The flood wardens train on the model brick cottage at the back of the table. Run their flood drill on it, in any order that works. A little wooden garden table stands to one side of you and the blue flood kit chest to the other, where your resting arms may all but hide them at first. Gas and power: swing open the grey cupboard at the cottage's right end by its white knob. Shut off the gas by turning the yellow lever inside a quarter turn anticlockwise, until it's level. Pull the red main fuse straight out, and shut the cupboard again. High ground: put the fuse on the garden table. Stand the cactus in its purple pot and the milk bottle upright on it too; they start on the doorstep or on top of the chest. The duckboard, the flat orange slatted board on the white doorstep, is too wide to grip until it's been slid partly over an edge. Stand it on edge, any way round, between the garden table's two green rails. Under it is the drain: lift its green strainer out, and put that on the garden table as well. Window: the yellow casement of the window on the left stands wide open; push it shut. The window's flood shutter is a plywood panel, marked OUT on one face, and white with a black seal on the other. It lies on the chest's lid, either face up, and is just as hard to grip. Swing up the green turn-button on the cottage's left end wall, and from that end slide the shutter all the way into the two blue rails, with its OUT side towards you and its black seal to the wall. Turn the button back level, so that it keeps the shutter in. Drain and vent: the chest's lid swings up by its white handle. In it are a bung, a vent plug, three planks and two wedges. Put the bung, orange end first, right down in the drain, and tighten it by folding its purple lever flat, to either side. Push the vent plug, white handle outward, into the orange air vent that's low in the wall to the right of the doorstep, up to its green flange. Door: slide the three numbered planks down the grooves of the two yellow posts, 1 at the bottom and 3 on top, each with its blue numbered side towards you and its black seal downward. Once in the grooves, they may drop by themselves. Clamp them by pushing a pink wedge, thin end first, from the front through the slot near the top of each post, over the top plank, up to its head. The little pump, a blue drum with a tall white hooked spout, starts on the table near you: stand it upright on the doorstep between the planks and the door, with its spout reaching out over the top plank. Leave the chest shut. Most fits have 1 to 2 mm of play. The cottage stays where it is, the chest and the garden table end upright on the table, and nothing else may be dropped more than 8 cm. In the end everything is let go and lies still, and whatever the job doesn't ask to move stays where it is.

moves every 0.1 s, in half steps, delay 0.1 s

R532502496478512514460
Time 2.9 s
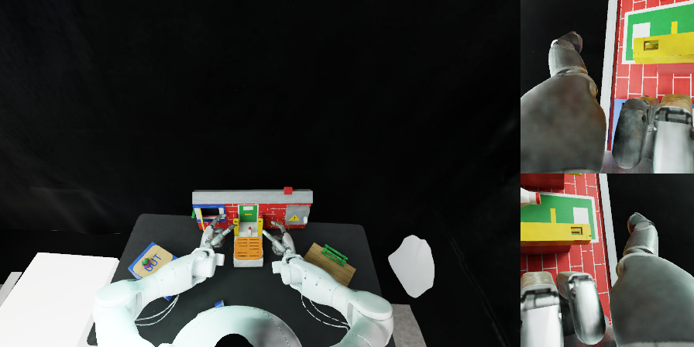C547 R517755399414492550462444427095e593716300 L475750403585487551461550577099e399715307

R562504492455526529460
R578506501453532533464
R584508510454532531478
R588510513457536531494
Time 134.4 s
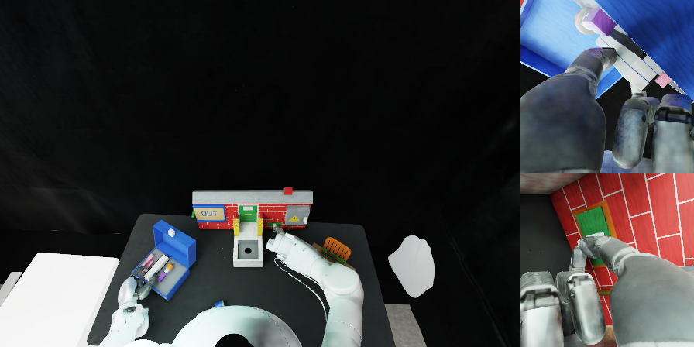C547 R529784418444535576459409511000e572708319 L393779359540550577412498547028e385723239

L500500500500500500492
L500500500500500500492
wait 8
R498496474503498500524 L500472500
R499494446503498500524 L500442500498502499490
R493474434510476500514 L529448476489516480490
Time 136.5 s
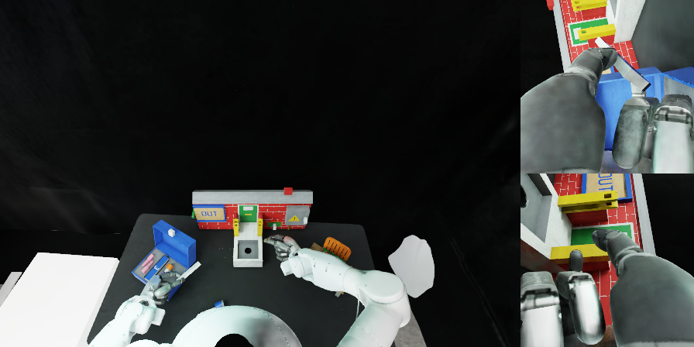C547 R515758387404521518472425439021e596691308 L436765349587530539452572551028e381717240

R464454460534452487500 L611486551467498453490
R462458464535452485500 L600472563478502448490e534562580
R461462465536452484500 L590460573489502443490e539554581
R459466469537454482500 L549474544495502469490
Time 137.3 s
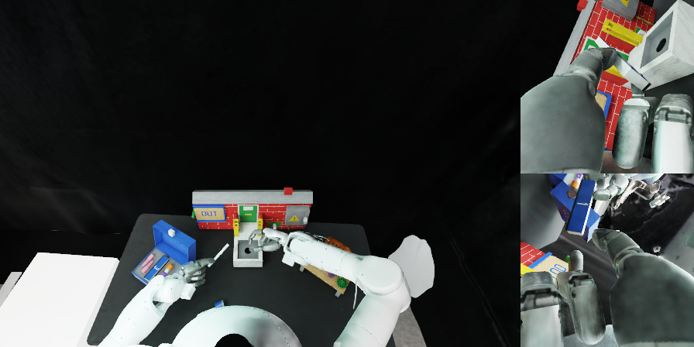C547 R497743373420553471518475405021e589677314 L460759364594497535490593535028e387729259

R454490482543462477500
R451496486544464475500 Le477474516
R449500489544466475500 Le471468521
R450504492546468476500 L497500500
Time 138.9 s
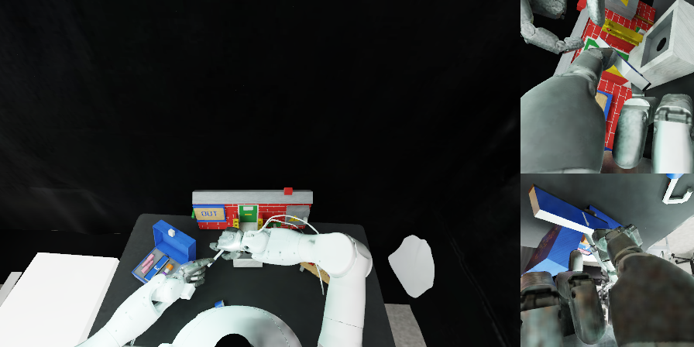C547 R469746368466593514574536443021e560662324 L460759364594497535489593535028e381722264

hold
R492524501
R482548505503500500500
R482546505
R485538504
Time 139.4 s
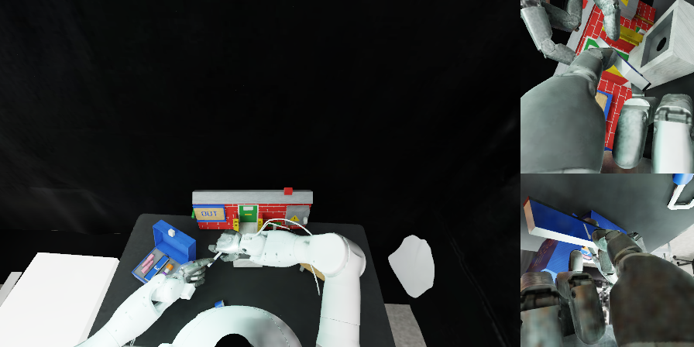C547 R466753369466593516574537443022e557666325 L460759364594497535489593535028e381722264

R492520501
R498504499
hold
hold
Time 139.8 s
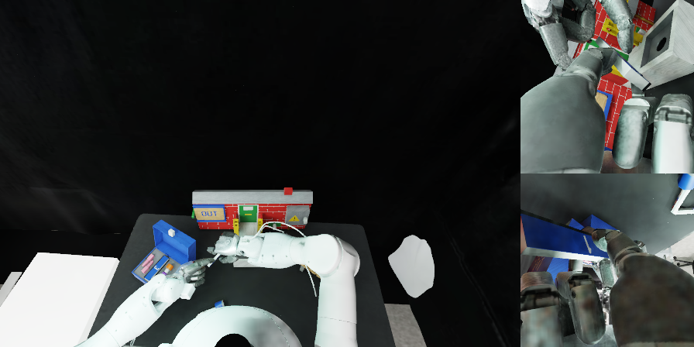C547 R465756369466593515574536443022e555668326 L460759364594497535489593535028e381722264

R500500500501500498477
R500500500501500498477
R500500500500500500494
R500500500500500500494
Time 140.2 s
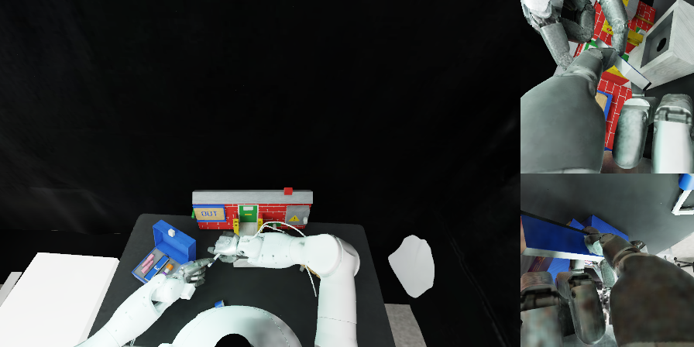C547 R465756369466593516574537443008e555668326 L460759364594497535490593535028e381722264

R500500500500500500494
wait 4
L499500502499500502519
L499500502499500502519
L500500500500500500511
hold
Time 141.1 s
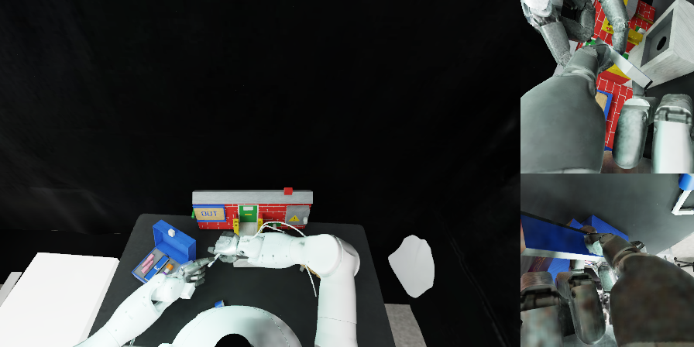C547 R465756369466593516574537443008e555668326 L460759364594498535489593535042e380722264

hold
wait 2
L477500491
L452500481
L446502479
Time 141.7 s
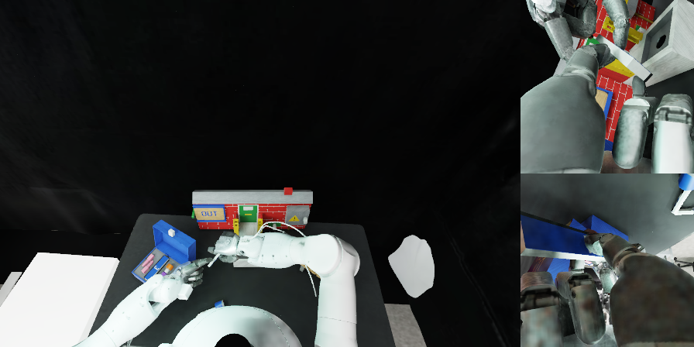C547 R465756369466593516574537443008e555668326 L455759362594498535489593535042e378719262

L448504481
L469502488
L492500497
hold
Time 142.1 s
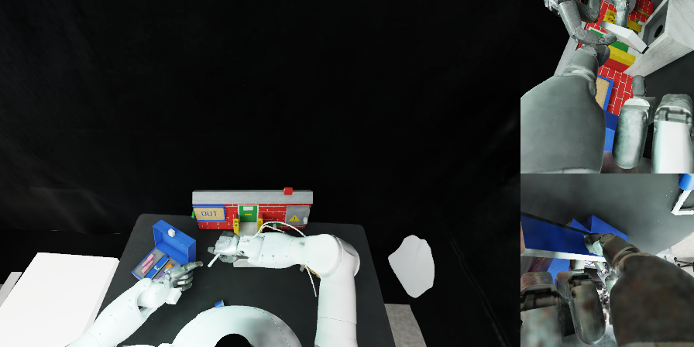C547 R465756369466593516574537443008e557667326 L448759360594498535489593535042e375713258

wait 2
R531474532490526503495 L490504490514478512494
R565446565481554506495 L482508480527458524494
R569440583480558508495 L466504476525460534500
R564444586477554508495 L450494477522462542500
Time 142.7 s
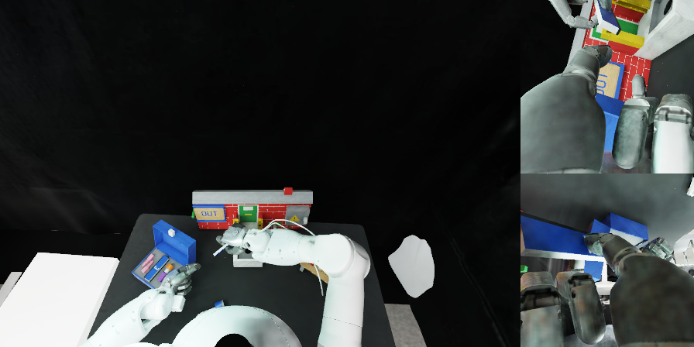C547 R476747381468593515551531419008e563665324 L444759357582506556464583543038e374711254

R565456592477556508495 L438490476520466548500
R564466596478558507495 L432488475516470550500
R563496595474556509495 L421492469514474554500
R563522595472552512495 L414496466513478555500e526516413
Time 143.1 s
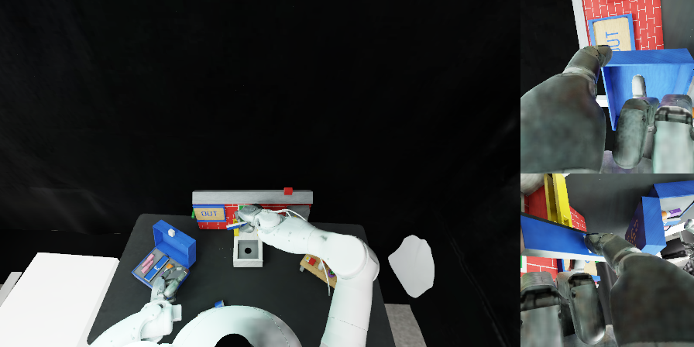C547 R490740402467594512508516402007e567665323 L428757351560525576426554540038e373706247

R535518551483528507495 L401512470508482555500
R504504508496506502495 L378526468506484561500e531510417
L382544483502498553500e521502449
L395554500500508542500
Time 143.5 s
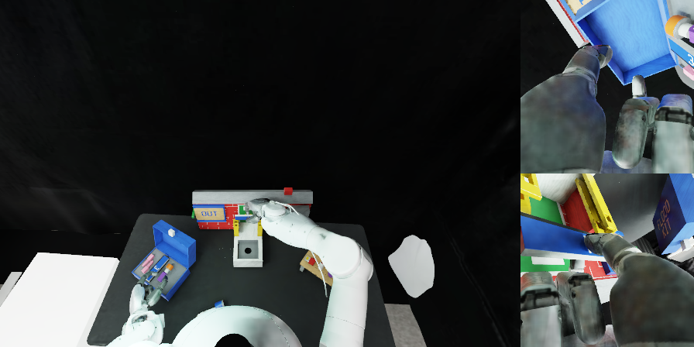C547 R495743409466593509496508400007e566670324 L405762346541542581409517537038e378708234

L404558516500516534500
L407564525498524530500e513536509
L450534516500514517500e516530501
L490506503
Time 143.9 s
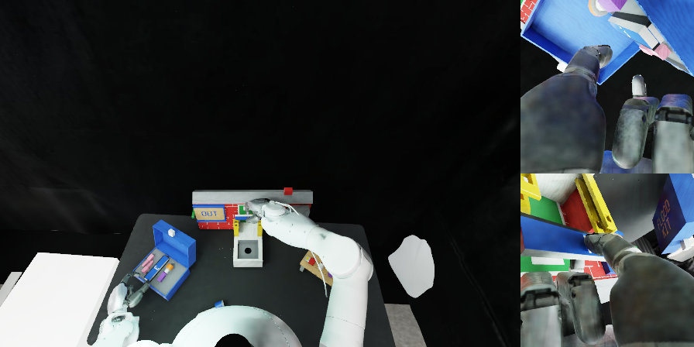C547 R494743409466593509496508400007e566670325 L388773350541550576412498548038e379711234

hold
hold
R500512500
R498526499500502497495
R498532499
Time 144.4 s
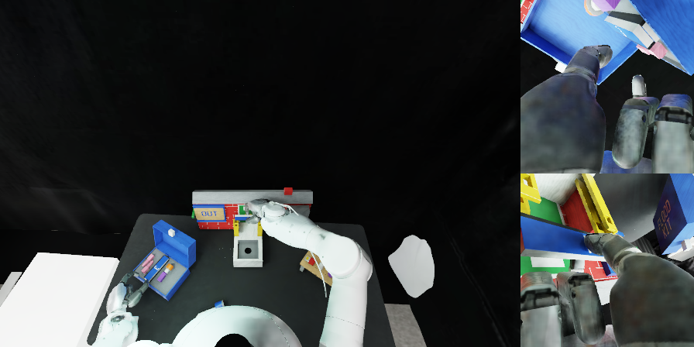C547 R494745409466594509495508400007e565671325 L388773350541550577412498548038e380712234

R500532500
R503540500
R503546500
R500526500
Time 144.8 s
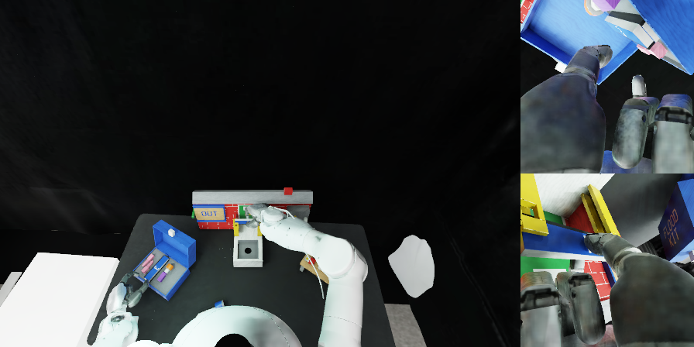C547 R494754409467594510494508400007e563675326 L388773350540550577412498548038e380712234

R500506500
hold
hold
R500500500500500500517
R500500500500500500517
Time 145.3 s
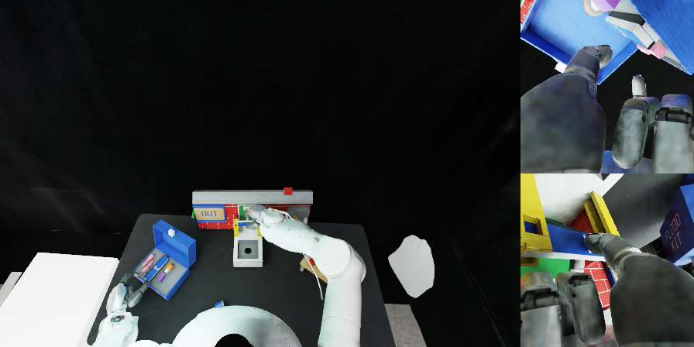C547 R494755409467594509495508400009e563676326 L388773350540550577412498548038e380712234

R500500500500500500511
hold
hold
hold
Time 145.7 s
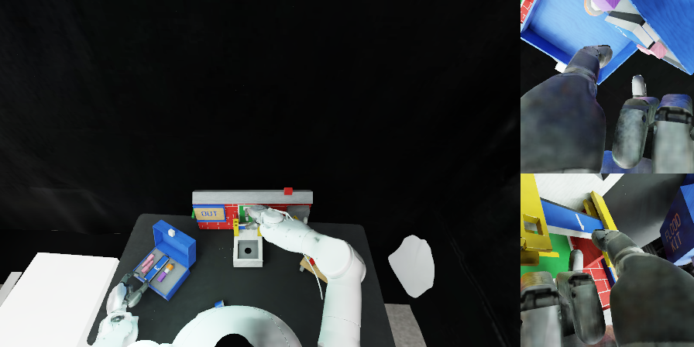C547 R494755409467594509495508400020e563676326 L388773350540550577412498548038e380712234

hold
R500492500
R500484500
R500490500
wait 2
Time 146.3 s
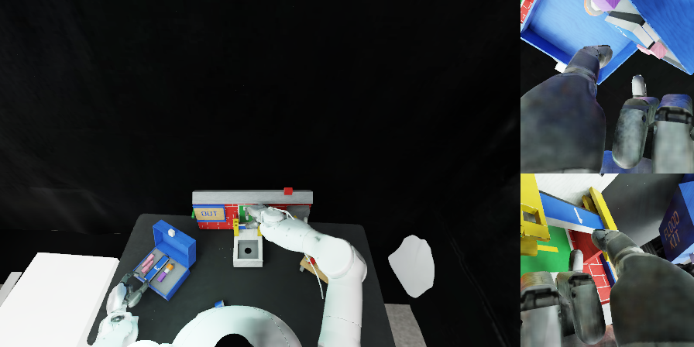C547 R494753409467594510495508400020e563675326 L388773350540550577412498548038e380712234

hold
R515502486499500492529
R528502473497500483529
R534500472497500481513
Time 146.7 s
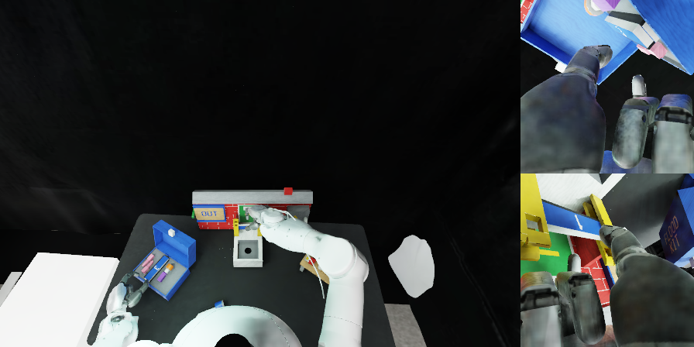C547 R497753406473596508495507400047e565672325 L388773350540550577412498548038e380712234

R532500471498500482500
R525508478499500484500
R519516484498500489500
R509510491
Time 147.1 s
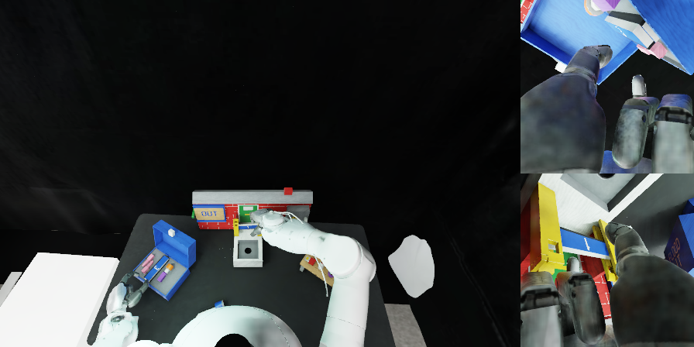C547 R503755400484598506496506400048e566668324 L388773350540550577412498548038e380712234

hold
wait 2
R502502501
R502506501
R500508500
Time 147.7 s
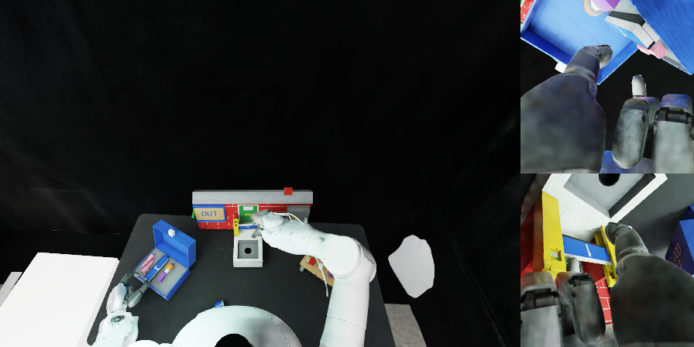C547 R503756400484599507496506400048e566668324 L388773350540550577412498548038e380712234

R499506502
R500500500
R500500500
hold
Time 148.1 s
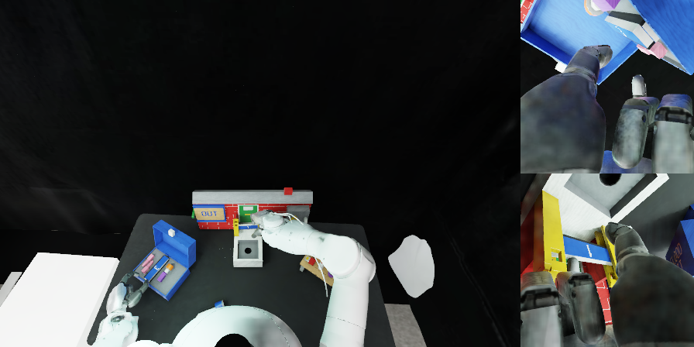C547 R503756401484599507496506400048e566668324 L388773350540550577412498548038e380712234

hold
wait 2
R500504500
R500504500
R500506500
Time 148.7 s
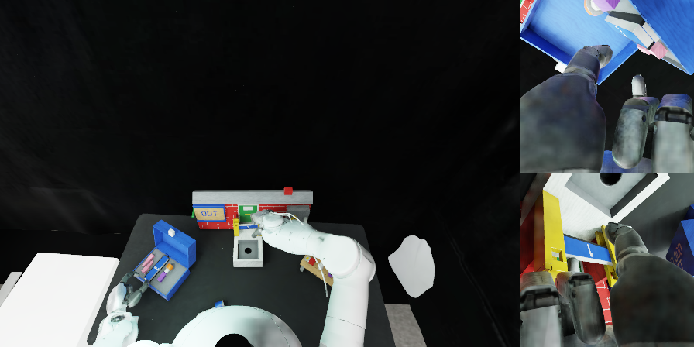C547 R503756401484599507496506400048e566669324 L388773350540550577412498548038e380712234

R501508498
R500500500
hold
hold
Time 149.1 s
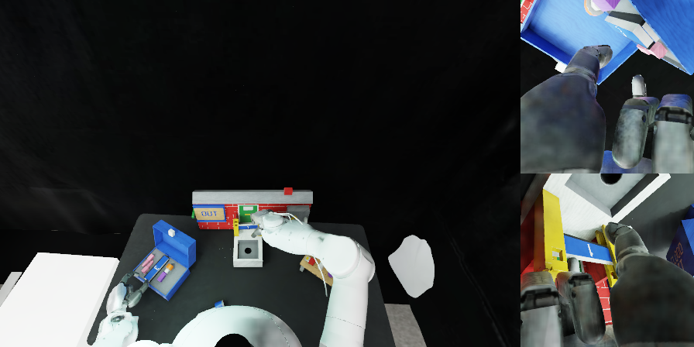C547 R503756401484599507496506400048e566669324 L388773350540550577412498548038e380712234

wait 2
R501504498
R501506498
R500506500
R500506500
R501506498
R502506497
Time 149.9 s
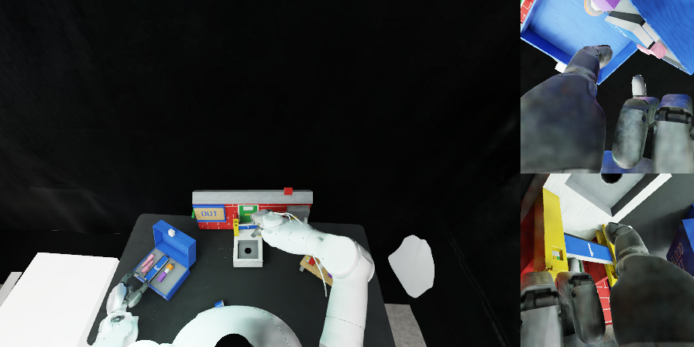C547 R503756402484598507496507400048e566669324 L388773350540550577412498548038e380712234

R502506497
R502506497
R502506497
R502506497
R502506497
R502506497
R502506497
R502508497
R502510497
R502510497
R501510496
R501510496
R503508495
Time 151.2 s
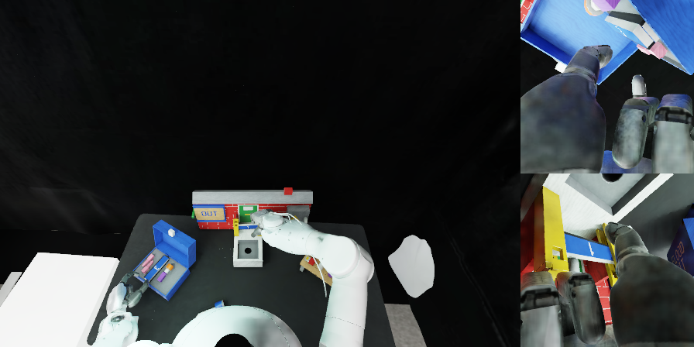C547 R503756402484598508496507400048e565669325 L388773350540550577412498548038e380712234

R502508494
R502508494
R503508495
R502508494
R502508494
R503510495
R502512494
R502512494
R503514492
R503514492
R503512492
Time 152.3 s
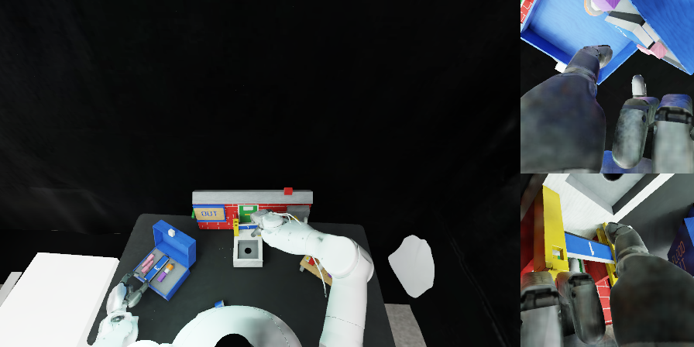C547 R502756402483598509496508400048e565670325 L388773350540550577412498548038e380712234

R503512492
R503512492
R503512492
R503512492
R503512492
R503512492
R504512491
R504512491
R503512492
R503512492
R504512491
R504510491
R504510491
R504512491
R503512492
R503510492
R504510491
R504510491
R503510492
R503510492
R504510491
R504510491
R503510492
R503510492
R503510492
R503510492
R503502492498500499460
R503494492498500499460
R501492498497498498474
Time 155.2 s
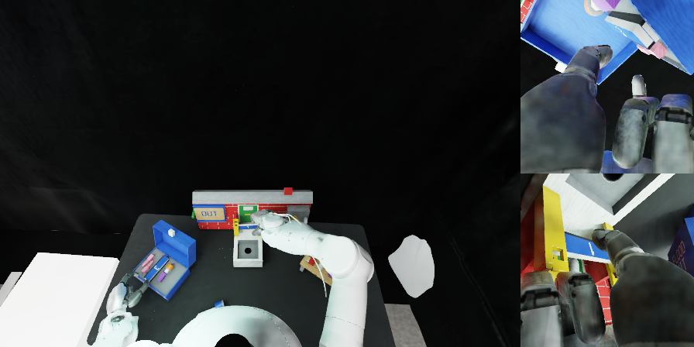C547 R503756401484598508496507400007e565669325 L388773350540550577412498548038e380712234

R500490510498500496494
R497492518501500496500
R496498519501500496500
R495504518499500494500
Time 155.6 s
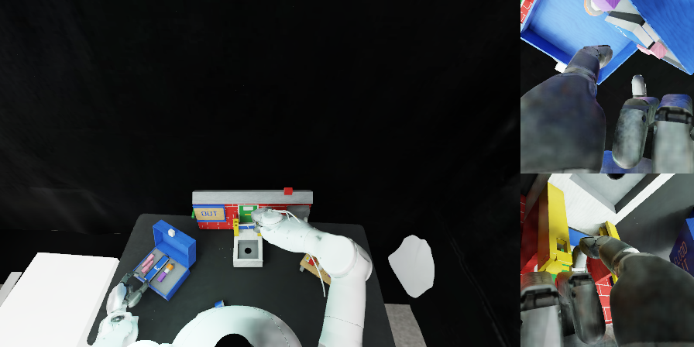C547 R503755405487599507496507400000e563669325 L388773350540550577412498548038e380712234

R495506518499500494500
R496504517
R498502513501500496500
R498500506
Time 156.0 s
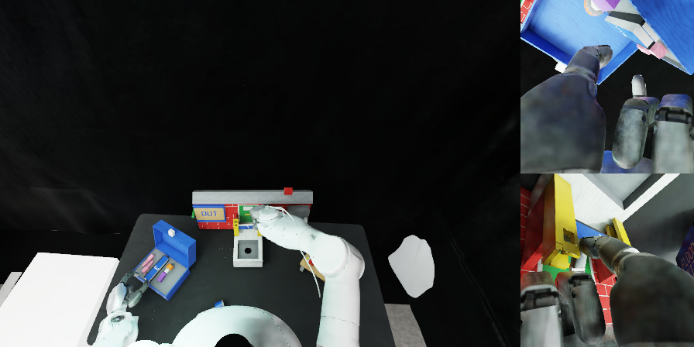C547 R502756408491599507496506400000e559671326 L388773350540550577412498548038e380712234

hold
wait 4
R500502500
R500506500
R500508500
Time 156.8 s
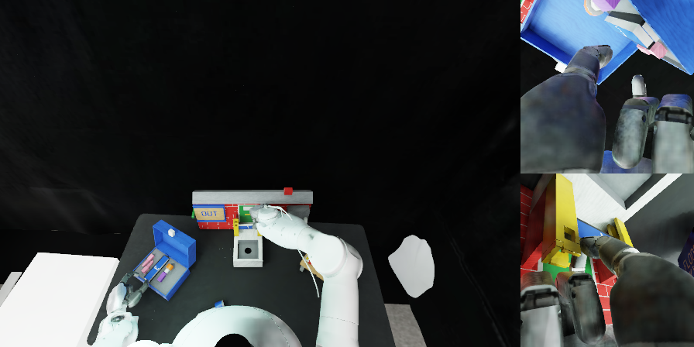C547 R502756408492599507496507400000e559671326 L388773350540550577412498548038e380712234

R500508500
R498506499
R500506497
R500508497
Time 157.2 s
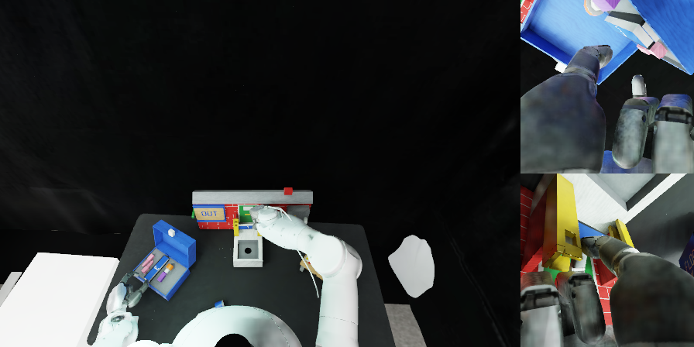C547 R502757409492599507496507400000e558672327 L388773350540550577412498548038e380712234

R500508497
R500508497
hold
hold
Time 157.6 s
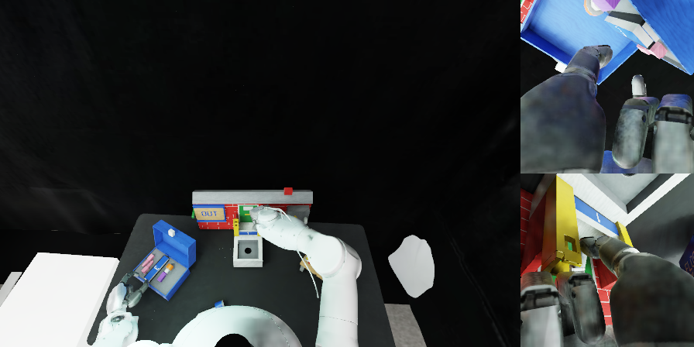C547 R502758408492599507496507400000e558672327 L388773350540550577412498548038e380713234

hold
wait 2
L505520511501502498500
L508542523
L511540522
